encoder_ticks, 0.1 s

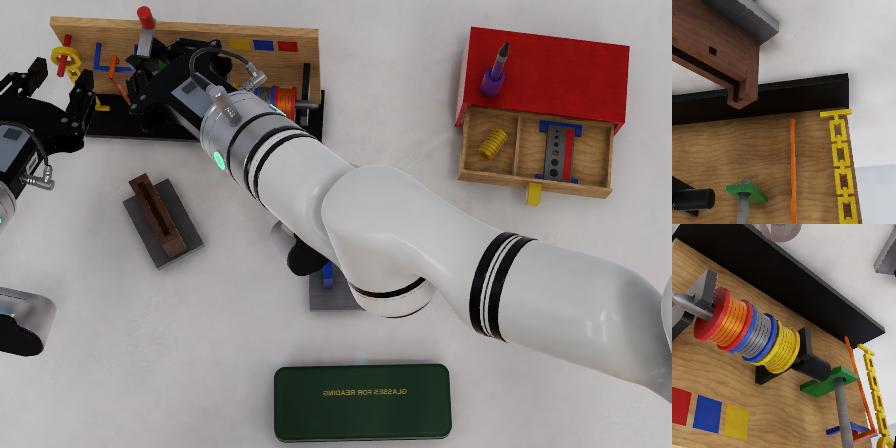R joints 84 114 -158 -50 13 21 -98, 488 201 174, 59 60 -54, -71 70 0, 16. L joints 0 -95 111 90 157 14 -22, 477 283 146, 87 -18 -46, 20 98 -1, 35. Camera 157 26 916, 26 2 -96, 7 -100 0
3006,3350,251,1483,2198,2286,930,16,2053,967,3307,3067,3837,2208,1798,35

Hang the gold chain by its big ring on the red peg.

2992,3379,260,1524,2170,2266,934,9,2104,987,3303,3131,3839,2223,1798,36
